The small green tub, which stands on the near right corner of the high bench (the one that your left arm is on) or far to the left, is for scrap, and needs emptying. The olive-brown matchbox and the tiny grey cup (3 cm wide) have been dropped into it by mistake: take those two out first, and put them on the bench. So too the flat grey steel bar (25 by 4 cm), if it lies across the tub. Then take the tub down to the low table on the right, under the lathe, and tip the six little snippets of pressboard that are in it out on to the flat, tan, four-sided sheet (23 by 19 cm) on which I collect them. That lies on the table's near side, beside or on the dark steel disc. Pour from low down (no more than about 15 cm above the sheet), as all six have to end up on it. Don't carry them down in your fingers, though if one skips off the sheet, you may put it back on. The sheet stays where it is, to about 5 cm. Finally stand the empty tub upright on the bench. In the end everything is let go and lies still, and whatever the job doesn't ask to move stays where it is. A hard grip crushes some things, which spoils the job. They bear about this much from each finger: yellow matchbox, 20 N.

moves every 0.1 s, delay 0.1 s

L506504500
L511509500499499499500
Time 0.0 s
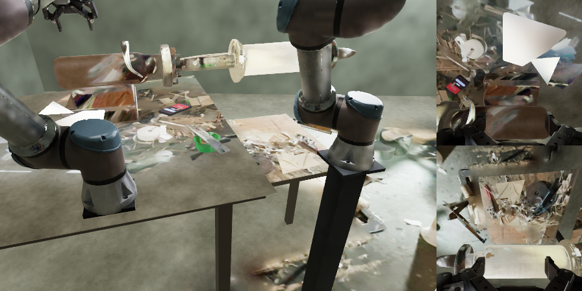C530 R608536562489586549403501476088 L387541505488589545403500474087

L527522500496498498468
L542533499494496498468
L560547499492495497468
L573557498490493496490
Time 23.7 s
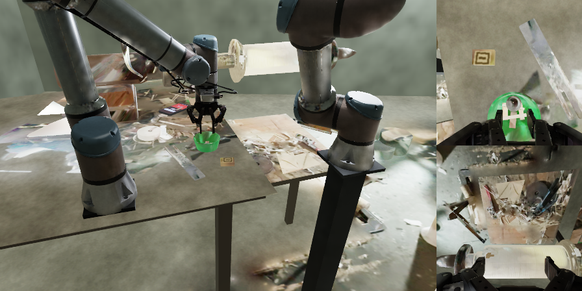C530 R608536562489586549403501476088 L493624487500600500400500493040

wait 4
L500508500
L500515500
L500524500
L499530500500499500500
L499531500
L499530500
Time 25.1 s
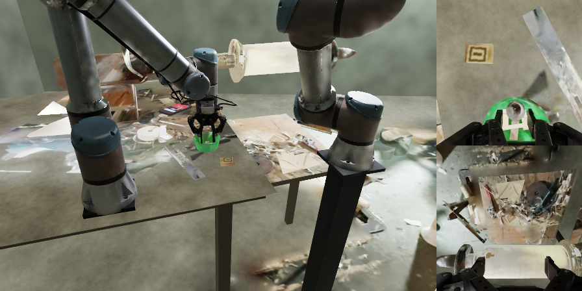C530 R608536562489586549403501476088 L493635487500600500400500492040

L499512500
L499508500
L499505500500500500484
L499503500500500500484
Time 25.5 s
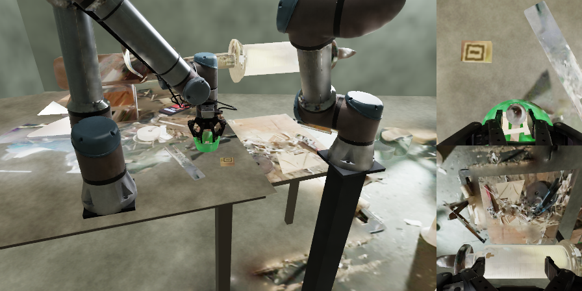C530 R608536562489586549403501476088 L493638487500600500400500492040

L499502500500500500484
hold
L499498500500500501493
L499494500500500501493
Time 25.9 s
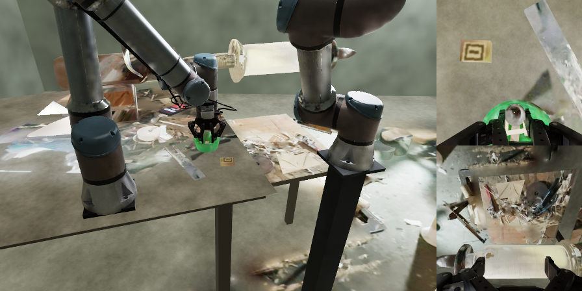C530 R608536562489586549403501476088 L493638487501600500400501492031

L499484500500500501493
L500474500
L501466501
L501463500
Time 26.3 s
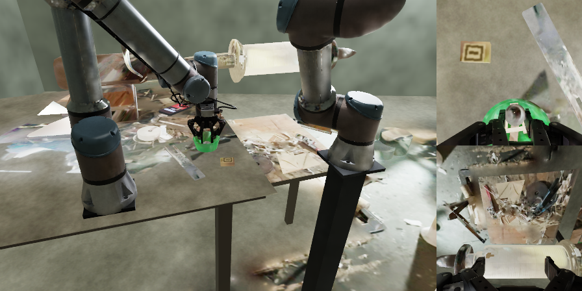C530 R608536562489586549403501476088 L493636487499600500400499492031

L501467500
L501473500
L501481500
L502488500
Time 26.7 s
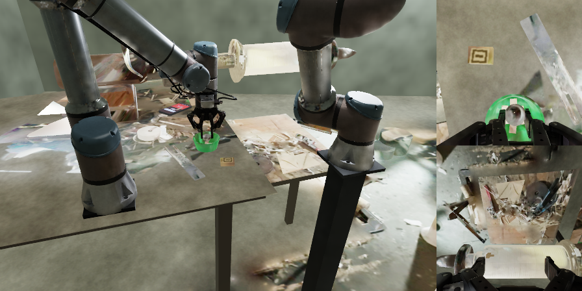C530 R608536562489586549403501476088 L493628487499600500400499492031

L502493500
L502495500
L501497500
L501497501
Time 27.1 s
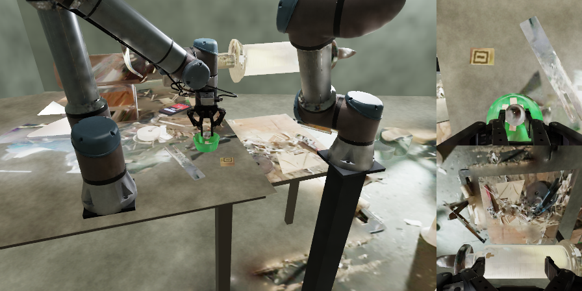C530 R608536562489586549403501476088 L493627487499600500400499492031

L501498501
L501498501
hold
hold
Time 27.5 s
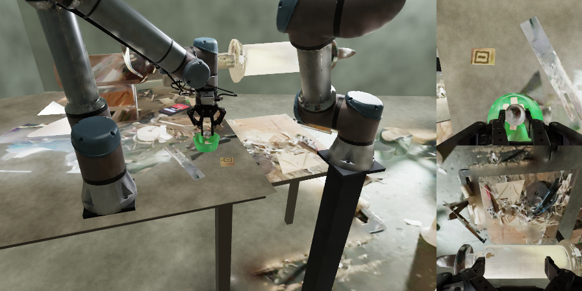C530 R608536562489586549403501476088 L493626487500600500400500492031

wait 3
L499501494
L499501489
L499501472
L499501458
L499505449
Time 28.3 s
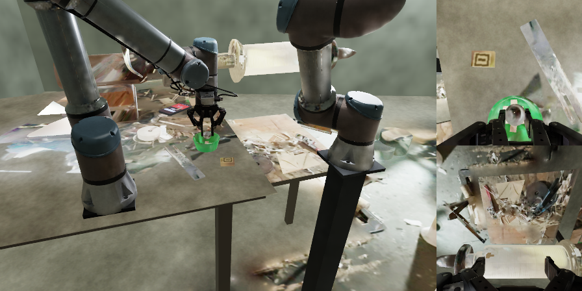C530 R608536562489586549403501476088 L493626485500600500400500492031

L498510445
L498522455
L499533466
L499537479
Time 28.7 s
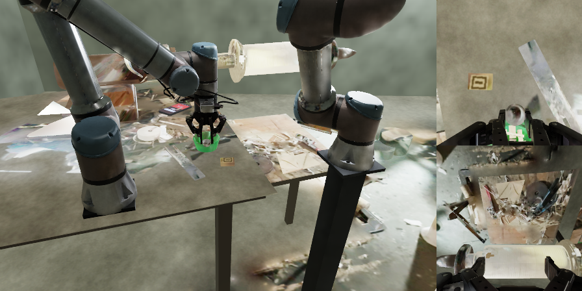C530 R608536562489586549403501476088 L493628473500600500400500492031

L499539487
L499532493
L499525496
L499516498500500500514
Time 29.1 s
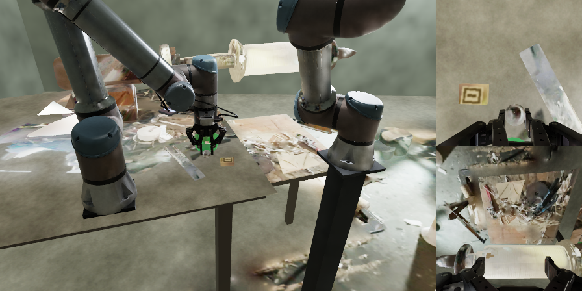C530 R608536562489586549403501476088 L493636469500600500400500492031

L499510498500500500511
L499506499500500500511
L499503499499500500511
L499502499499500500505
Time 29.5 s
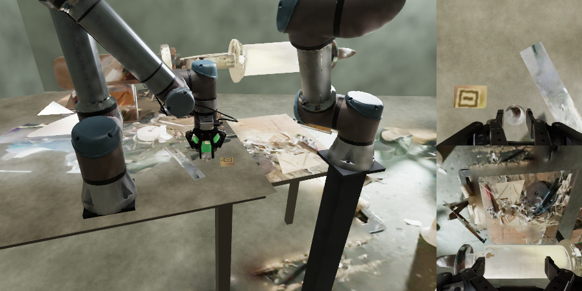C530 R608536562489586549403501476088 L493639469500600500400500492040

L499502499
hold
hold
hold
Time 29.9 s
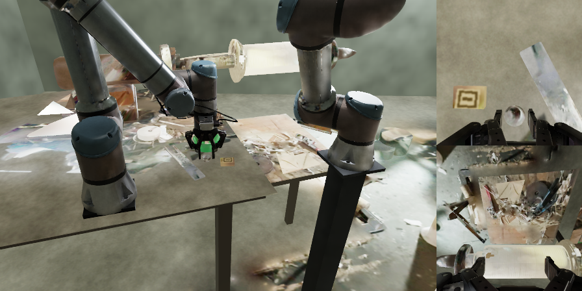C530 R608536562489586549403501476088 L493640469500600500400500492042

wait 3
R496503497500497501500 L500494500
R492506495501495501500 L500488500
R481515487502487503500 L500472500
R471524480503480505500 L501457501
R455536469504470508500 L494445504
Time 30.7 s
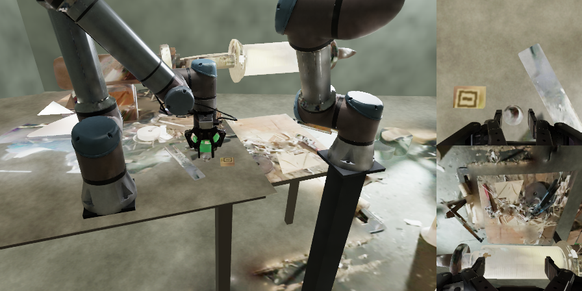C530 R606537561485586549404500472088 L493637469500600499400500492042

R443545461505462510500 L487438508
R433553454506455512500 L471437516
R426557450507451513500 L457439524
R423560447508448514460 L443444531
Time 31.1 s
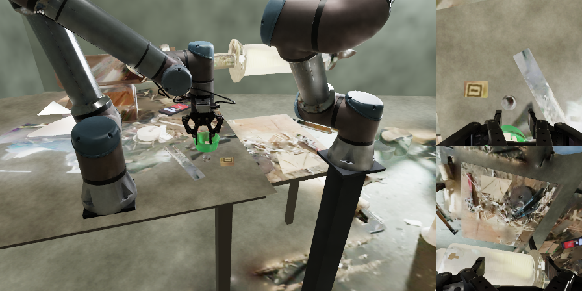C530 R594547552465583544417494445088 L490624470500600499400500492042

R421561445508447514460 L433447536
R420562444508446514460 L427451539
R420562443508446514490 L424453540
R420562442508446515461 L430458537
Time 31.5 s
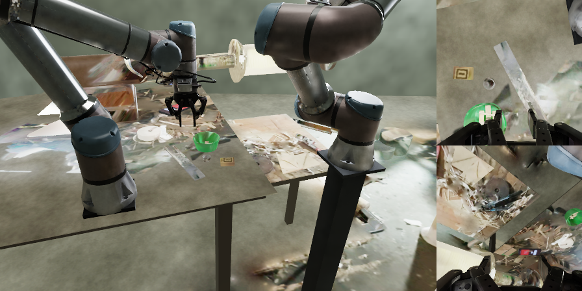C530 R575562539440575527450491414066 L475611478500600499400500492042

R420563441507446515475 L437462533
R421563440507445515487 L451471525
R421564440507445514487 L463477519
R422564439507445514500 L476485512
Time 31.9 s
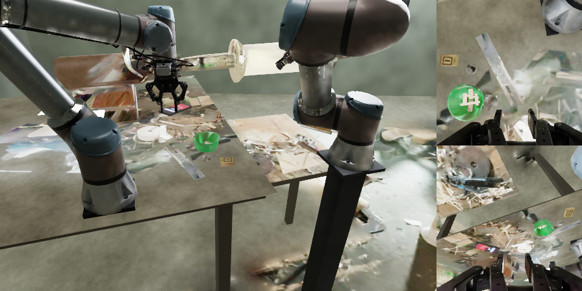C530 R556577526425566500494494400034 L459602486500600499400500492042

R422564439507445514500 L486491508
R422565438507445514500 L493494504
R422565438507445514500 L497497503
R422566438507445514500 L499498502
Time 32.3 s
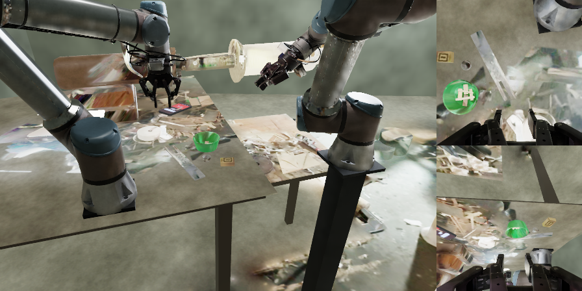C530 R538592512425558469539501408034 L455600489500600499400500492042

R423566438507445514500 L499498501
R427563441507448513500
R430561444506450513500
R439554451505457511500
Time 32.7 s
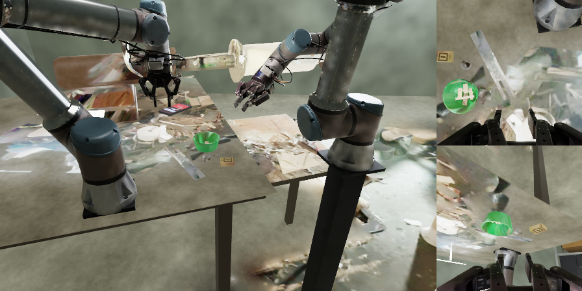C530 R519607498439553441575512435034 L455599489500600499400500492042

R447547458505462510500
R460536468503471507500
R470527476503478506500
R481517485502486503500
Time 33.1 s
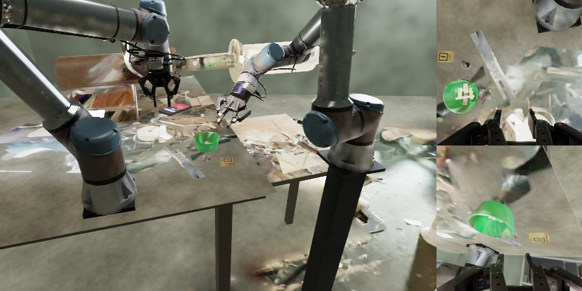C530 R506618488457551426590521463034 L455599489500600500400500492042

R489510491501492502500
R494506495501496501500
R497503498
R499502499
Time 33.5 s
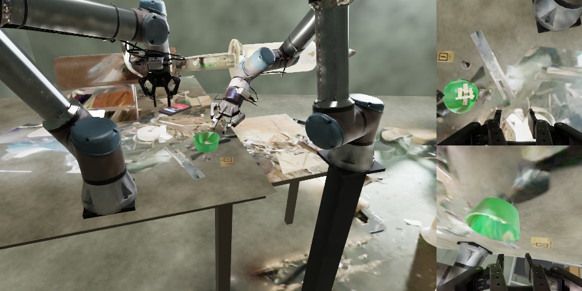C530 R503622485463551423593524471034 L455599489500600500400500492042

hold
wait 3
R498508499
R497516497
R497522497
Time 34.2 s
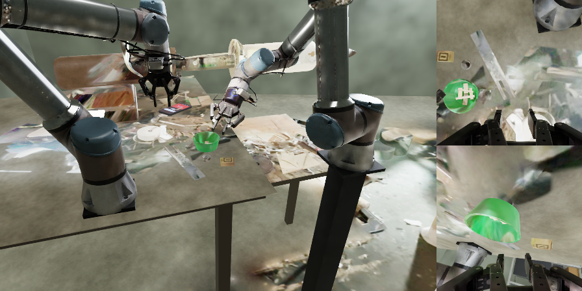C530 R503623485463552423593524472034 L455599489500600500400500492042

R498526496
R499526497
R500525498
R500521498
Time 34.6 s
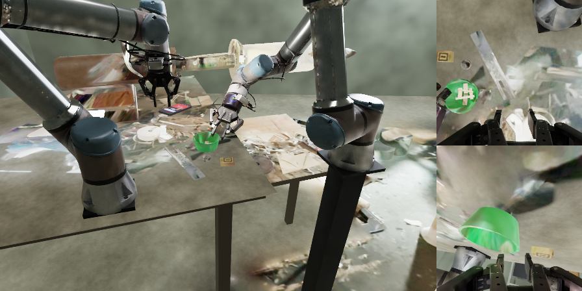C530 R502628484463552423593524472034 L455599489500600500400500492042

R500516499
R500511499499500500466
R500507499499500500466
R500504499499500500466
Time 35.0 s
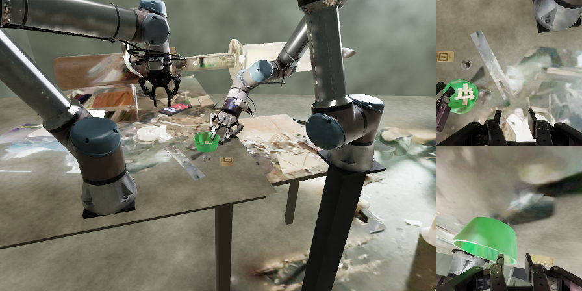C530 R502633484463552423593524472034 L455599489500600500400500492042

R500502499
R500501500500500500481
R501500500500500500493
R501496500500500500494
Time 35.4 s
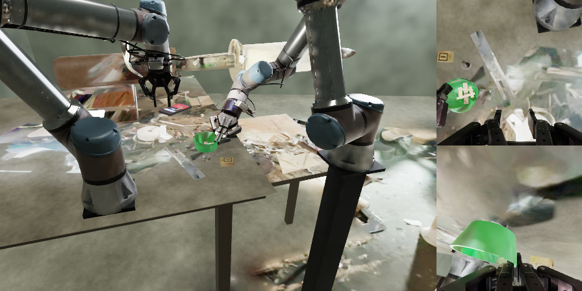C530 R502633484463551423593524472006 L455599489500600500400500492042

R501492500500500500494
R501480500
R500469500
R500461501
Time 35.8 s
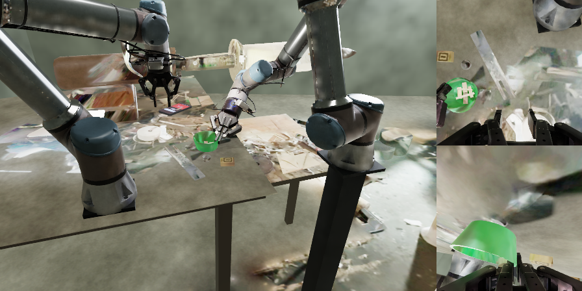C530 R502632484463551422593524472006 L455599489500600500400500492042

R500457501
R500462501
R500469500
R500479500
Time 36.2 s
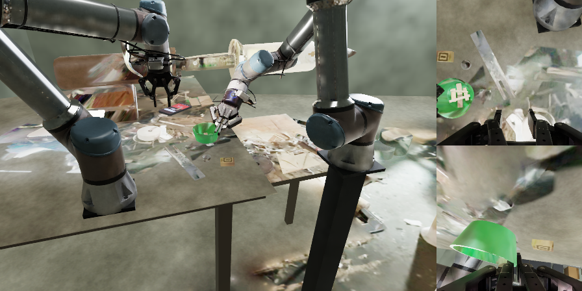C530 R502623484463551422593524472006 L455599489500600500400500492042

R500487500
R500492501
R500496501
R500497501
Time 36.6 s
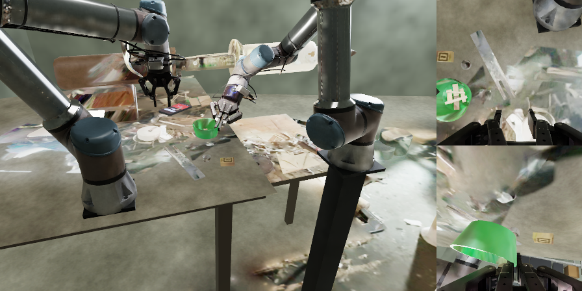C530 R502619484463551422593524472006 L455599489500600500400500492042

hold
hold
hold
hold
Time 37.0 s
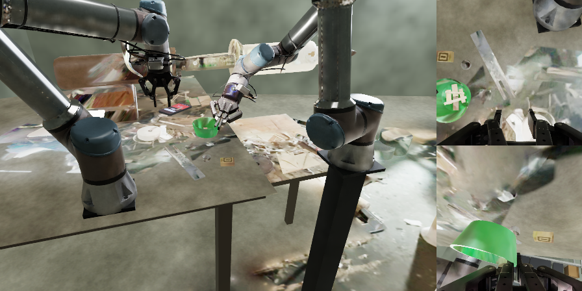C530 R502618484463551422593524472006 L455599489500600500400500492042

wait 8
R503500503501502499494
R506500508501503499494
R516500520503507498494
R525499532505511497494
R538499549508516495494
R549499562511521493494
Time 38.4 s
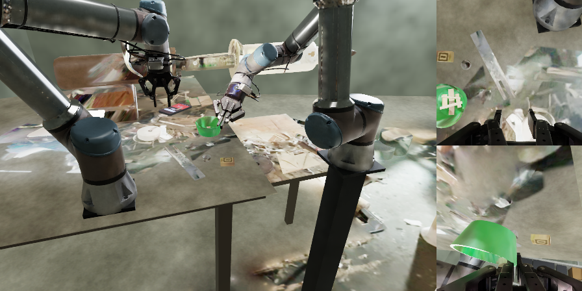C530 R505618488460553426592523468006 L455599489500600500400500492042

R558499574513524491494
R564499581514527490494
R568502584514528490494
R570504585514529489494
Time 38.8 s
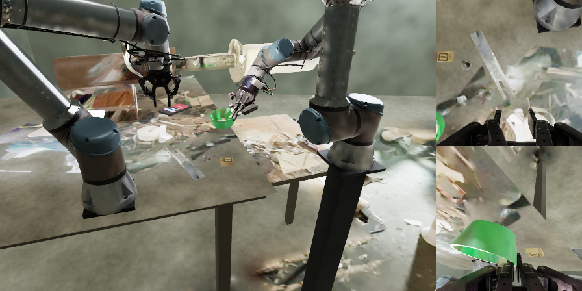C530 R518618505451563440586521453006 L455599489500600500400500492042

R571511582514529489494
R571517579514529488494
R571526574513528487494
R570533570512527486494
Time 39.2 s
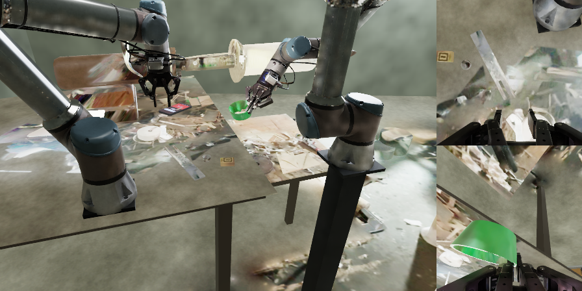C530 R534621525445574460574520436006 L455599489500600500400500492042

R570543565511526485494
R570551561510526484494
R569559557509526483494
R569564553508526483494
